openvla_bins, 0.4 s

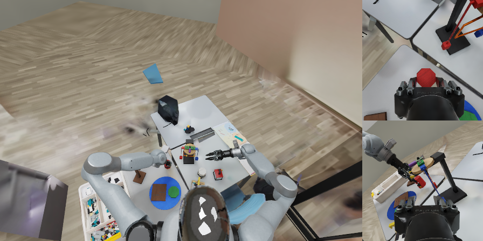R 191 272 1231, -94 22 27, 19 -34 92, 50. L -108 329 1270, 11 37 92, 90 35 -25, 49. Camera 1292, 1 -64 -77

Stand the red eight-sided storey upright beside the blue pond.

128 128 128 128 128 128 126 124 133 135 119 125 125 16
